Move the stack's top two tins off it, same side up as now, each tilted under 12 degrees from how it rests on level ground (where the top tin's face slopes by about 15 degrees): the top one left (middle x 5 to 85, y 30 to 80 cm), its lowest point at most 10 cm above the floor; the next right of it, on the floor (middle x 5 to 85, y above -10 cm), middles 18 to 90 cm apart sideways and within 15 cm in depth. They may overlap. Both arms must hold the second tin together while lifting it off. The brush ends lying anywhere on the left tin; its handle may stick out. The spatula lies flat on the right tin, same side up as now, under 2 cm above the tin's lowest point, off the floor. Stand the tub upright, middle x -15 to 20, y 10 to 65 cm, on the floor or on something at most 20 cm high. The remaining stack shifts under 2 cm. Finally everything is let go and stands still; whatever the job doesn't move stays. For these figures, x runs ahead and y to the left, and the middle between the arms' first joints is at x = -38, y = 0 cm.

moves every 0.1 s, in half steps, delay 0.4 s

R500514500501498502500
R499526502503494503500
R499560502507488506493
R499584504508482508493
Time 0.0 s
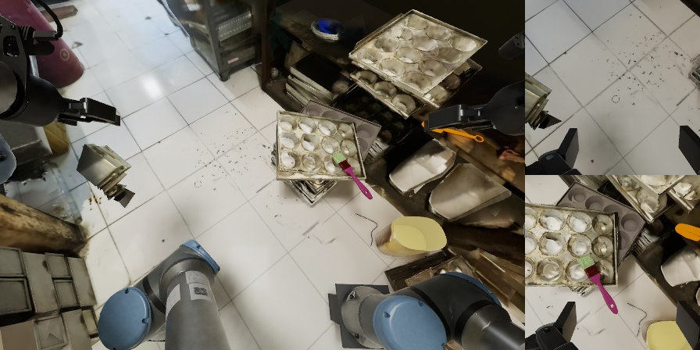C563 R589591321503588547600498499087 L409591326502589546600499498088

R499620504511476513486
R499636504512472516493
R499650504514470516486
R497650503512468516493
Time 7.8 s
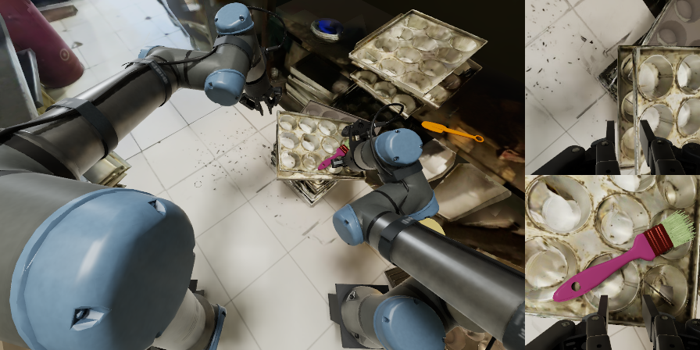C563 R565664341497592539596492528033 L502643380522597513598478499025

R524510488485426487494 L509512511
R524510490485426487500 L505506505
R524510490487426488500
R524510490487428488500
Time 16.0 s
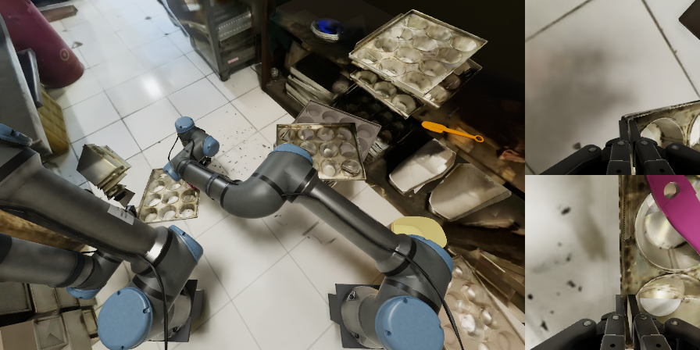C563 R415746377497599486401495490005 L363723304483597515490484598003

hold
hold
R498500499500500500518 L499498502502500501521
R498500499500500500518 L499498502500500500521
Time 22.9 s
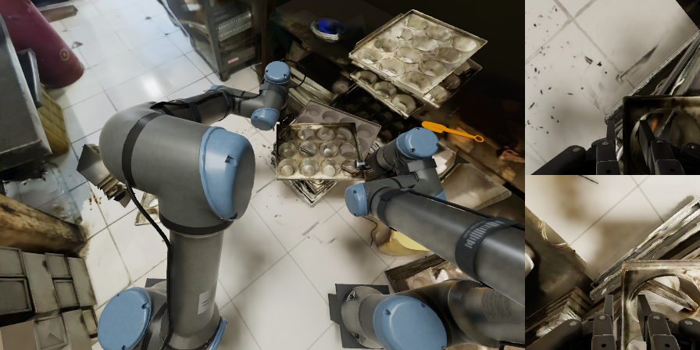C563 R590681344507596529400506503023 L510686397505599516600496497024

R500502500500500500476 L500504500500500500476
R500500500500500500478 L500500500500500500478
R500500500500500500494 L501500498500500500494
R500500500500500500495 L501500498500500500494
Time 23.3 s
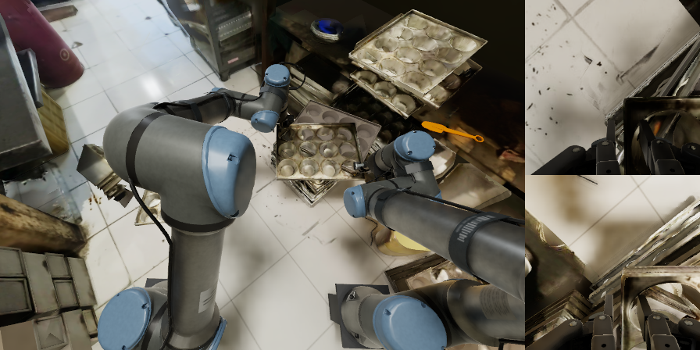C563 R590683344507596529400506503023 L510688397505599516600496497023

R500500500500500500495 L501500498500500500494
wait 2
R501496498 L499496498
R499494498 L497492497
R493482494 L493482494
R487474494 L489472495
R472468488 L472464488
R461468485 L459462482
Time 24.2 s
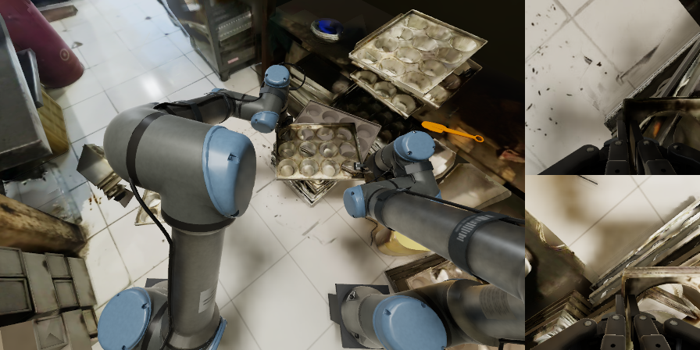C563 R590683344507596529400506503005 L510689397505599516600496497006

R438472478502498501495 L433466473
R424478475 L419472471500498500494
R395490481501496502495 L389484473500496500494
R382498492499496502495 L374490481502494501494
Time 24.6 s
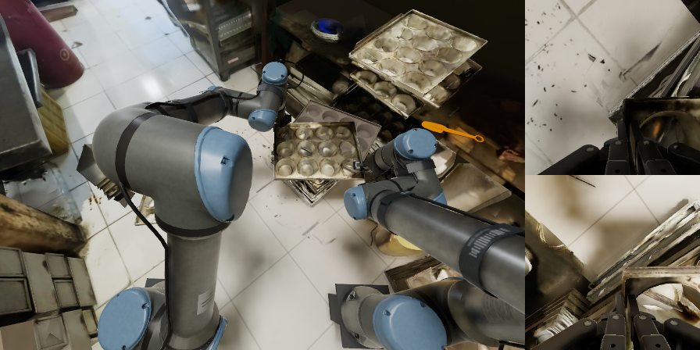C563 R587679342507596529400506503005 L507685395505599516600496497006

R366508510499492502495 L354496494502494501494
R362512524501492502495 L349498505503492503494
R354516538501492502495 L340500515501492502494
R351518543501492502495 L336504521503490503494
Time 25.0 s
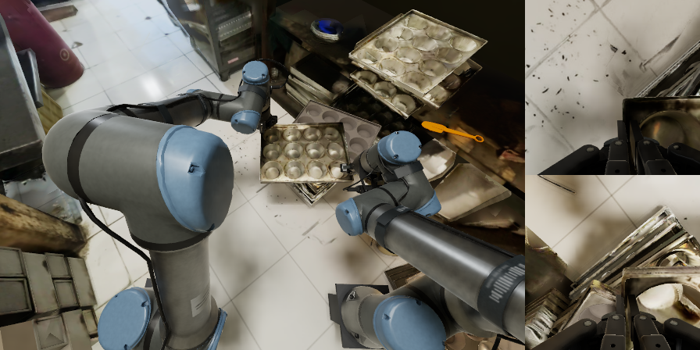C563 R572676338505595529400505502005 L491681390504599515600496499006

R349518549501492502495 L333504524501492502494
R350518547501490502495 L335504524501492502494
R354524546501492504495 L342508522501492502494
R361528544501492502495 L349516520501492502494
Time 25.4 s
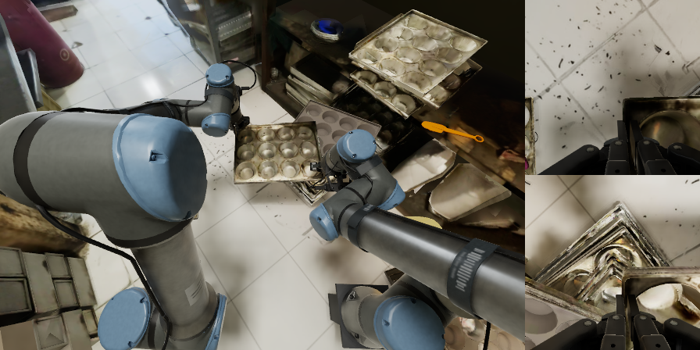C563 R547678343502595530400504497005 L463682390502599516600497503006

R388550535499494502495 L379540516501492502494
R406566530499494502495 L398558515501494502495
R443596517 L439590510
R462614510 L461610506
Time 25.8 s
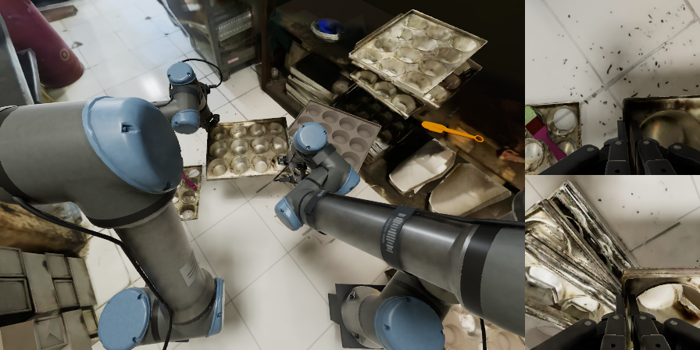C563 R517683352499595530400501491005 L431684395499599517600499509006

R486632504 L487630503
R495638503 L496636501
R500640500 L500640500
R500640500 L502642499
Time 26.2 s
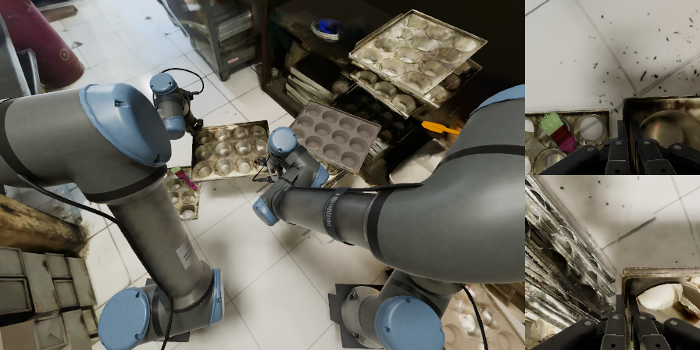C563 R504698356497595530401500488005 L417698397498598517599500512006

R500632500 L502632501
R498624501 L501622502
R498600501 L501600502
R498584501 L501584502
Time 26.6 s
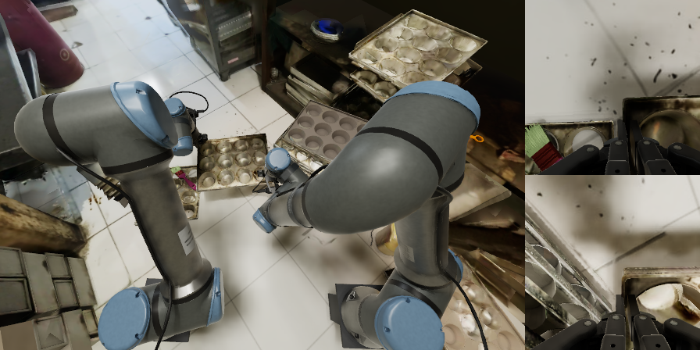C563 R504720356497595530401501488005 L416720396498598517599500512006

R498554501 L501556502
R498538501 L501538502
R498518501 L501518502
R497512503 L501512502
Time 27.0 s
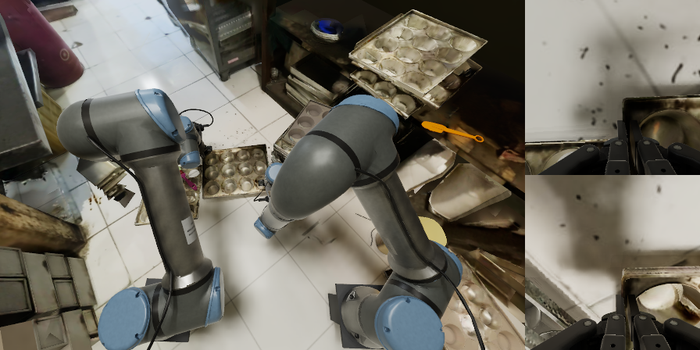C563 R504741356497595530401501488005 L416741396498598517599500512006

R497504503 L501504502
R497502503
R498498501
R498498501
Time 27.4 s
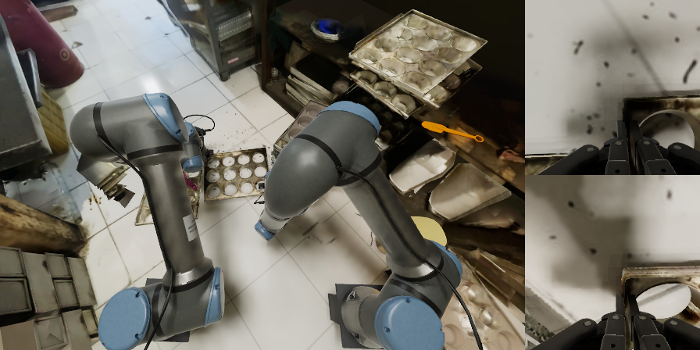C563 R504748356497595530401501488005 L416748396498599517599500512006

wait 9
R498498501502500501518 L501498502500500500518
R498498501502500501518 L501498502500500500518
R498498501502500501518 L501498502500500500518
R501500498500500500507 L501496502500500500506
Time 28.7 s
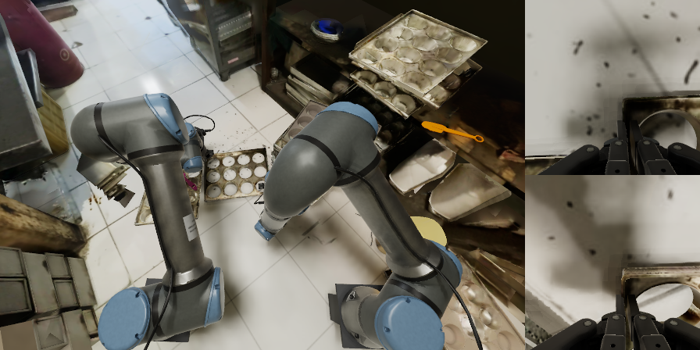C563 R504748356497595530401501488005 L416749396498598517599500512006

R501492498 L500490500
R499484498 L498482499
R498462493 L497462495
R497444487500498500500 L495446488
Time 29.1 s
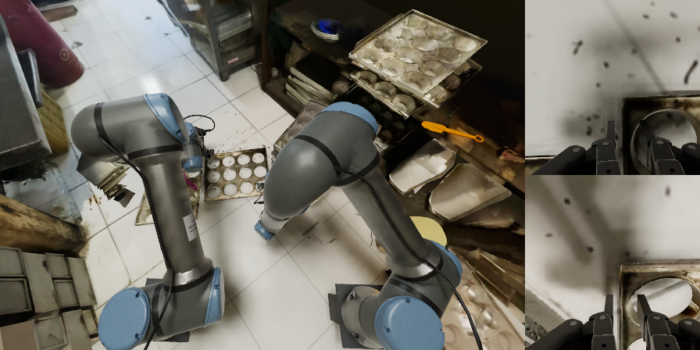C563 R504748356497595531401500488023 L416749396498599517599500512024

R509412476500492500500 L497418472501500498500
R518390466500488500500 L498400462502502494500
R539368451498482499500 L504380443500502492510
R549358443498478499500 L504374433501504490510
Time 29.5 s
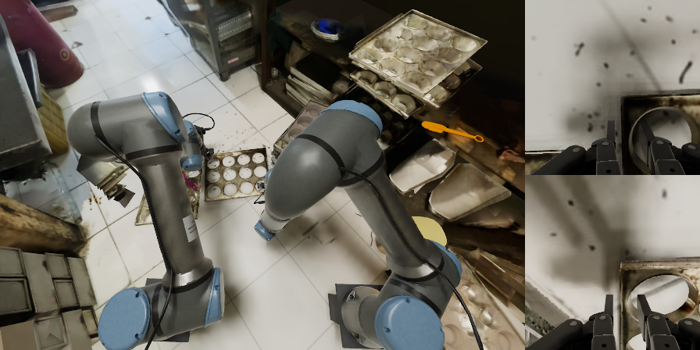C563 R504743355497595530401501488023 L416743396498599517599500512024

R564350435498474499500 L511368418501504488515
R569346430500472500500 L512368414501504488506
R574346429500472500500 L515368411499504487512
R572346429500470500500 L514368413499504487507
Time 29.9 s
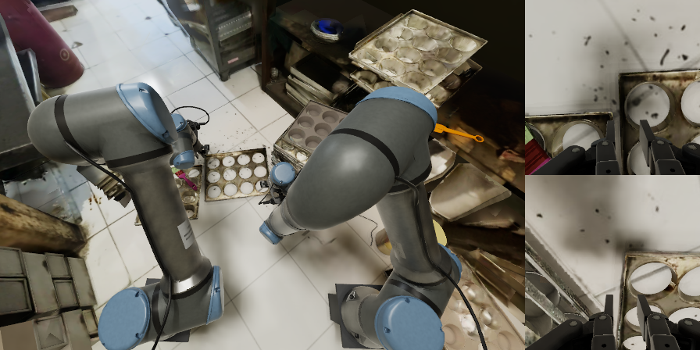C563 R510721347494596529402501478023 L417724387502599517599496511034

R574346429498470499500 L515368411502504486512
R572346427498470499500 L512366412502504486506
R579350435498472499500 L512368412502504486512
R584356438500472500500 L512368412499504487506
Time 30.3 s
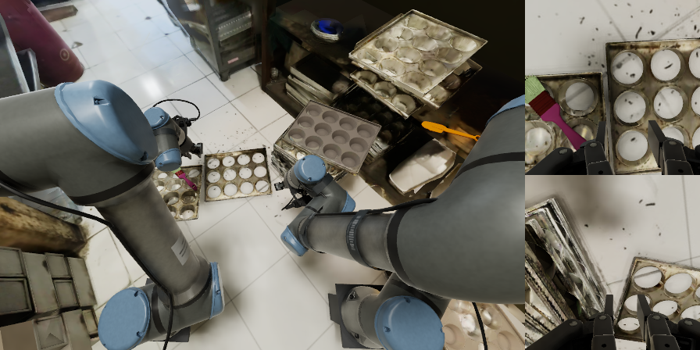C563 R521697336490596527407501463023 L419703373509598517599489508043

R601372458499472502500 L515368411501504488512
R614384472499472502500 L515368411501504488507
R638406497500474500500 L515368411502504486512
R651418511501474498500 L515370411500504485507
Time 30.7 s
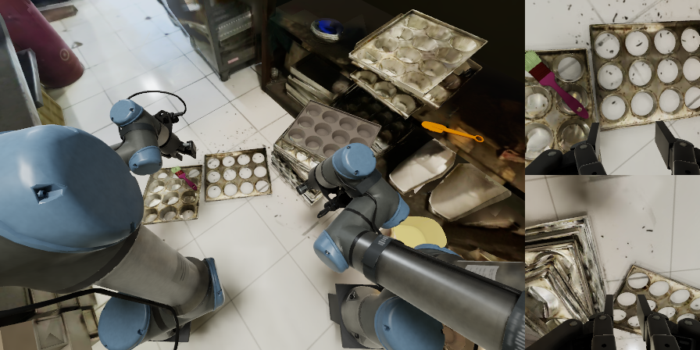C563 R534670323486596523415501447023 L422679357519597517598480505055

R666432524501474498500 L514368413501506488512
R667434528498474499500 L514366413501506488507
R670438529498474499500 L514370414501504488512
R670436529498476499500 L513372416501504488506
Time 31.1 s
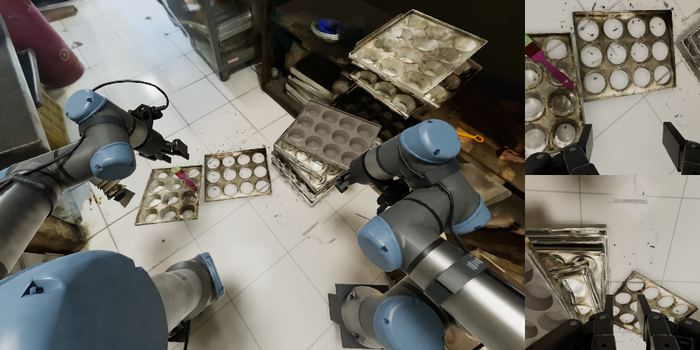C563 R556650318482596520426500433023 L425655341527595517596472503068

R670438529501474498500 L509392430501502490509
R670438531501476498500 L508408440502504492500
R661448539501476498500 L504442462500502494505
R653454547498478499500 L503460474
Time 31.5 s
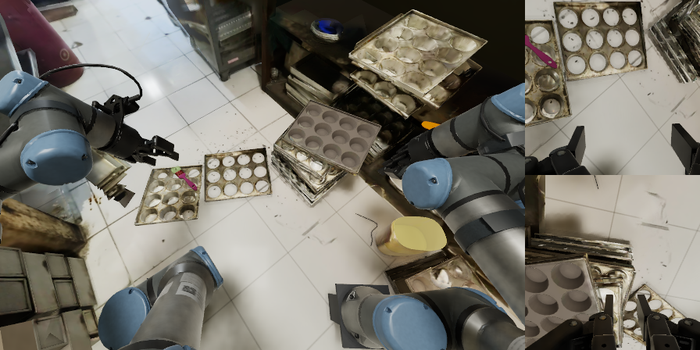C563 R586639323480597516438500422023 L428632325535592516593464500080

R634474564498482499511 L501482490
R620484575498484499511 L499492496
R602500589500488500520
R594506595500488500510
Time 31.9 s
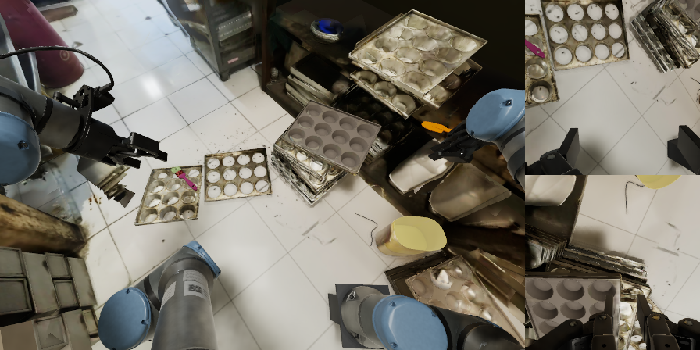C563 R619627331478597512452500412023 L430616315540590516591460498087

R575512588500492500515
R564508576501494498506
R540506549501496498508
R530504533
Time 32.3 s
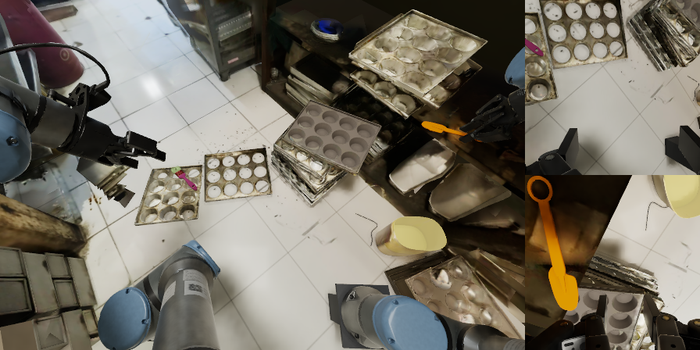C563 R639626346477597510460500408044 L430615314540590516591460498088

R513502512
R509500507
hold
hold
